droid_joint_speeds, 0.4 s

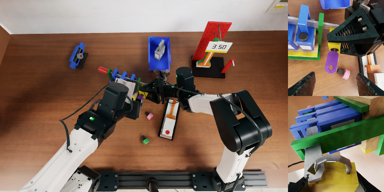R joints 20 117 51 38 -63 79, 352 42 104, 8 97 -21, -26 -19 -95, 44. L joints -28 69 46 -25 4 -14, 288 76 163, 55 -39 -74, -34 -91 22, 53. Camera 56 36 790, 37 1 -93, -1 -100 -1

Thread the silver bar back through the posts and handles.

[0.00, 0.16, -0.03, 0.63, -0.02, 0.42, 0.67, -0.01, 0.00, 0.00, 0.00, 0.00, -0.01, 0.42]
